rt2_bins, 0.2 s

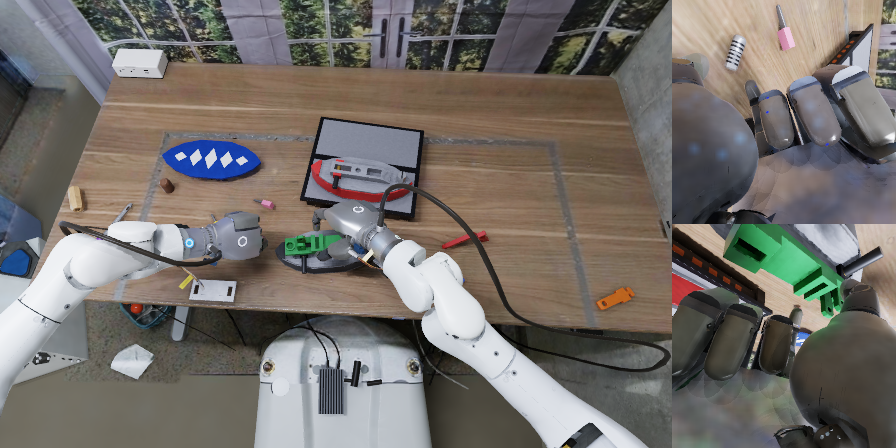R 435 32 99, -2 36 -93, -100 -5 0, 48, tips -72 -135 228, -71 -195 229, -31 -144 132, -12 -150 119, 3 -158 114. L 464 210 46, 57 24 -78, 38 -92 0, 40, tips -71 140 222, -69 190 223, -29 146 128, -12 151 120, 5 160 111. Camera 121 -9 855, 42 1 -91, 0 -100 -2

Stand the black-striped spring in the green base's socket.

0 128 127 137 128 128 128 121 128 128 128 128 128 128 128 128 128 128 128 128 128 128 128 128 121 126 128 128 128 142 128 128 128 128 128 128 128 128 128 128 128 128 128 128 128
